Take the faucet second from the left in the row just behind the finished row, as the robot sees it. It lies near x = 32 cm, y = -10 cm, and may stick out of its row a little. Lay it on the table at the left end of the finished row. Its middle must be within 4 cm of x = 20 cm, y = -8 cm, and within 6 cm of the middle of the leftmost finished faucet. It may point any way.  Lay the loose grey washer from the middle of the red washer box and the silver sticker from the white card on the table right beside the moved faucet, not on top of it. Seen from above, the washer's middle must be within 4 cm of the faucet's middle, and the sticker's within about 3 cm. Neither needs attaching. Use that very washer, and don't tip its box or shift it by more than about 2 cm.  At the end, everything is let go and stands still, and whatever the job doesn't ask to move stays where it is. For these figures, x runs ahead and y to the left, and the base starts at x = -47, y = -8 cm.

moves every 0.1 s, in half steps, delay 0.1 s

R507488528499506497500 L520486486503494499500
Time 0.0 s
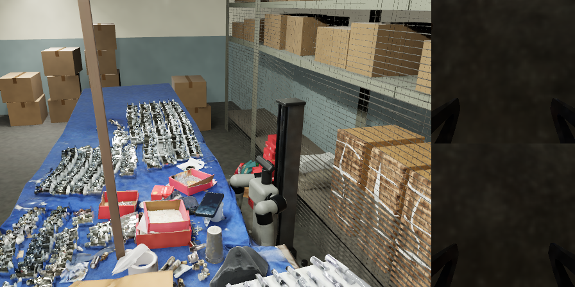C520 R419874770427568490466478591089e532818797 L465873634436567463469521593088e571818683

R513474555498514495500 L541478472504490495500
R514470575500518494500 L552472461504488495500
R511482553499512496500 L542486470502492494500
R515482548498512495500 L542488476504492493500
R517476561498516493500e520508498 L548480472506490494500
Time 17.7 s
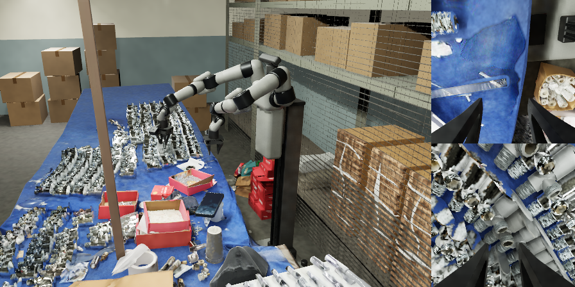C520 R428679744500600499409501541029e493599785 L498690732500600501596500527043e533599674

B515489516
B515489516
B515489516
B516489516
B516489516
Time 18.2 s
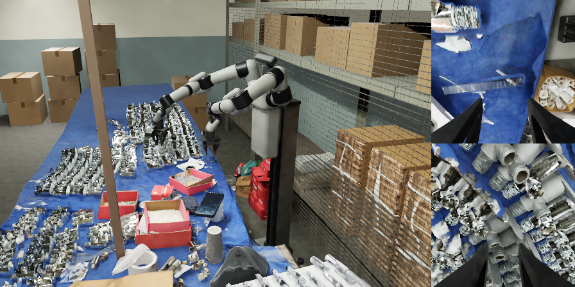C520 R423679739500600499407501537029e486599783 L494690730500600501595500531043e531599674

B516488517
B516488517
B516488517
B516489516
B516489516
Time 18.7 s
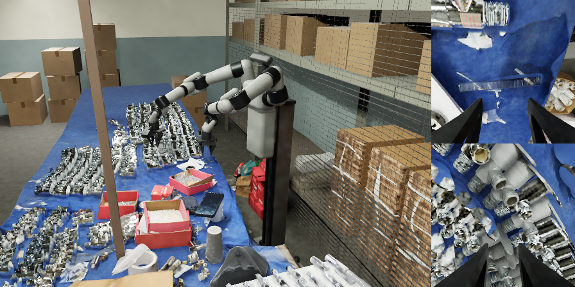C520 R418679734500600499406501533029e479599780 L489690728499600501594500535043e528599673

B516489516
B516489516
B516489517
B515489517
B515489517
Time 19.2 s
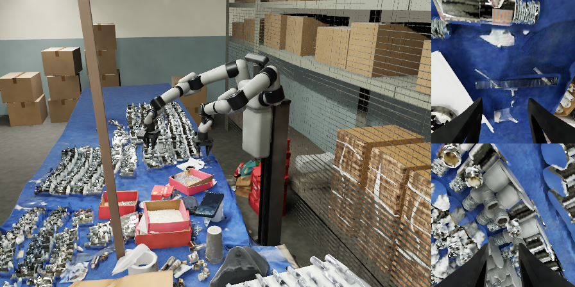C520 R413679728501600499404501529029e472599777 L484690726499600501592500539043e526599673

B515489516
B516489516
B516488516
B516488516
B516488516
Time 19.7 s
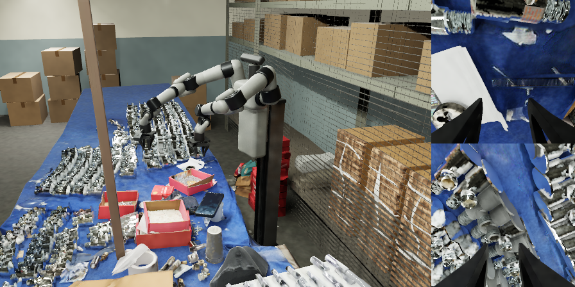C520 R408679723501600499403501525029e465599774 L479690723499600501590500543043e523599672

B516489516
B515489516
B515489517
B515489517
B516488517
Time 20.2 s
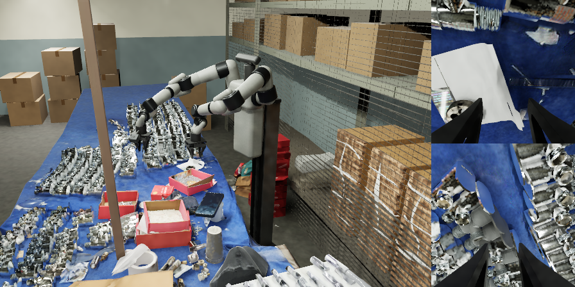C520 R404679717501600499402501520029e459599771 L475690720499600501588500547043e521599671

B516488516
B516488516
B516489516
B515489516
B515489516
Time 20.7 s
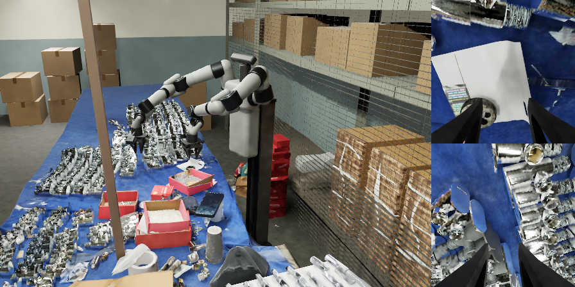C520 R400679711501600499401501516029e452599767 L470690717499600501586500551043e519599670

B515489517
B516488516
B516488517
B516488516
B516488516
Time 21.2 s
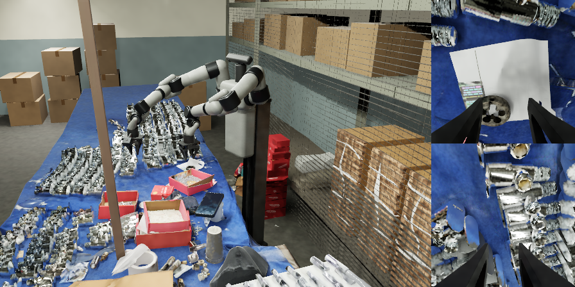C520 R396679704501600499401501512029e446599763 L466690714499600501584500554043e516599669

B515489516
B515489517
B515489517
B515489517
B516488516
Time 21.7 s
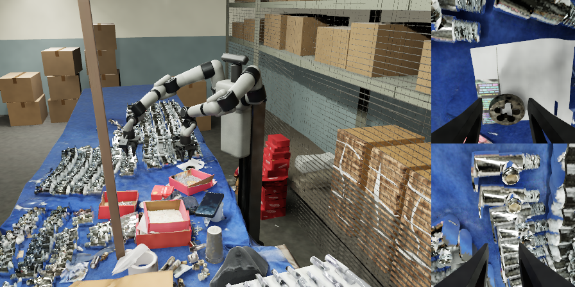C520 R393679699501600499400501508029e440599759 L463690711499600501582500558043e515599668

B512491511
B508494506
B504496503
hold
hold
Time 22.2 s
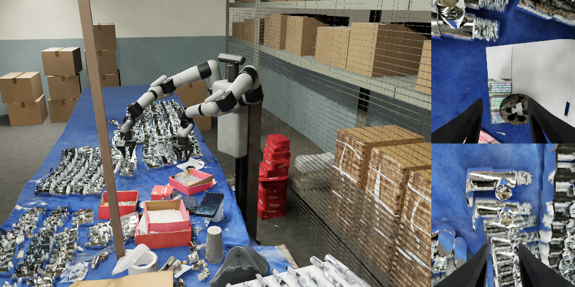C520 R390679694501600499400501505029e436599756 L459690709499600501580500560043e513599667

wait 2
L498504499
L498510496
L500512497500498500500
L502514494
L503516497
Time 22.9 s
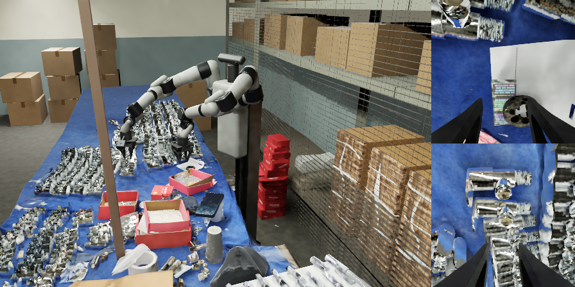C520 R390679694501600499400501505029e436599756 L459691708498600501580501560043e513599667

L501514496498498499500
L501514498
L501514498
L503514497
L501516498
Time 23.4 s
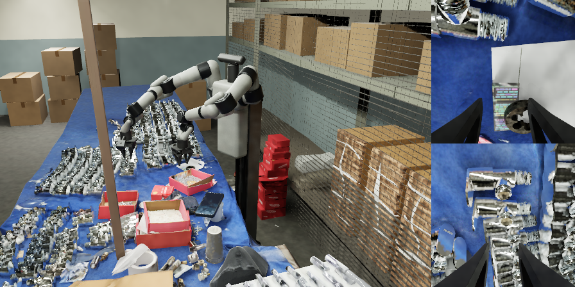C520 R390679694501600499400501505029e436599756 L459694707499600500579501561043e512601667

L500516503
L500514503e492500506
L502510501e493498505
L503508500
L502506501
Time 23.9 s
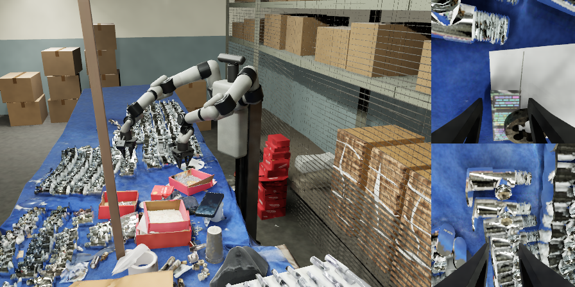C520 R390679694501600499400501505029e436599756 L459697707499600500579501561043e512602668

L502508501
L502508501
L503508503
L503508503
L502508501
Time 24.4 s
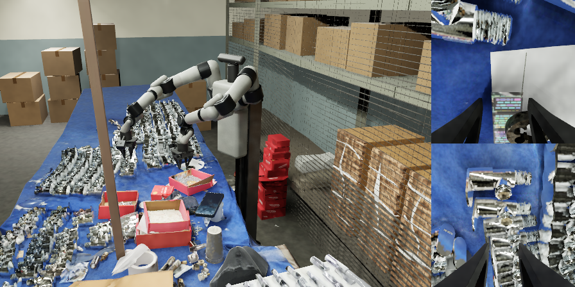C520 R390679694501600499400501505029e436599756 L459698707499600500579501561043e511603668

L502508501
L502508501
L500510500
L500500500
hold
L500498500
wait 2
L502498501
L502498501500500500476
L502498501500500500475
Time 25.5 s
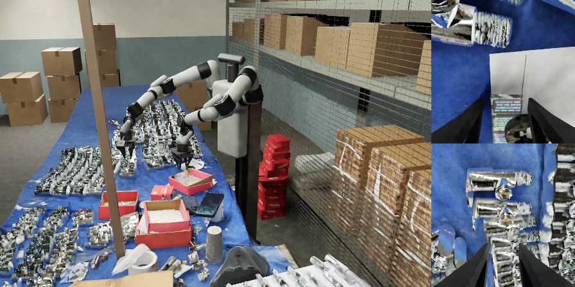C520 R390679694501600499400501505029e436599756 L459699707499600500579501561043e511603668

L501500498500500500487
L503500500500500500495
L502500501500500500495
L502500501500500500495
L503500500501500498505
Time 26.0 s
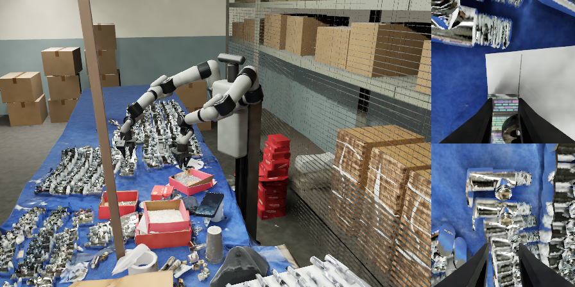C520 R390679694501600499400501505029e436599756 L458699707499600500579501561024e511603668

hold
hold
hold
hold
L500490500
L500482500
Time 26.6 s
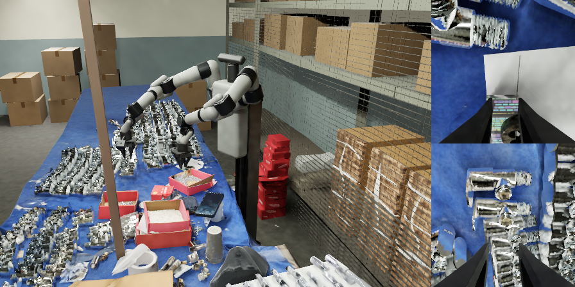C520 R390679694501600499400501505029e436599756 L459699707499600501579500561024e511602668

L490456494
L482432490500502500500
L457442476499508502500
L439464466497514503500
L448482468497510503500
